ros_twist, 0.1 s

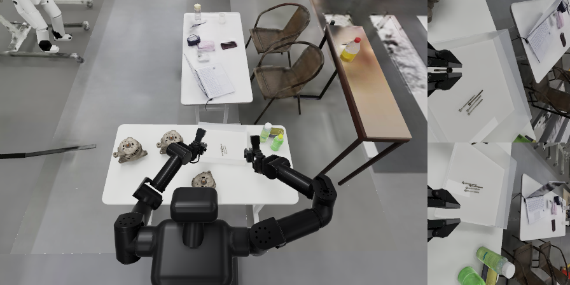R 524 -284 213, 70 11 -71, 15 -99 0, 18. L 609 -23 127, 60 -31 -73, -46 -89 0, 9. Camera -107 -46 1430, 49 -3 -87, -1 -100 3

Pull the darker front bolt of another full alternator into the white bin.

right_twist: {linear: {x: 0.000, y: 0.000, z: 0.000}, angular: {x: 0.00, y: 0.00, z: 0.00}}
right_gripper: {position: 0.018}
left_twist: {linear: {x: 0.045, y: -0.010, z: -0.124}, angular: {x: 0.03, y: -0.04, z: 0.05}}
left_gripper: {position: 0.000}
